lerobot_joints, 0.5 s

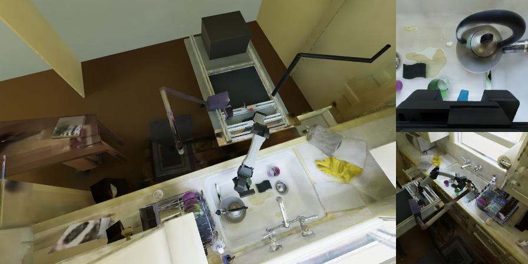R joints -40 138 113 -47 -13 -35, 395 -312 9, 37 -1 -93, -4 -100 -1, 24. Camera 452 -618 1313, -36 12 -93, 31 95 0
{"j1.pos": -40.0, "j2.pos": 138.5, "j3.pos": 113.0, "j4.pos": -47.3, "j5.pos": -13.4, "j6.pos": -35.4, "grip.pos": 33}

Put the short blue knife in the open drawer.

{"j1.pos": -25.4, "j2.pos": 109.2, "j3.pos": 81.9, "j4.pos": -43.6, "j5.pos": -12.2, "j6.pos": -31.4, "grip.pos": 25}
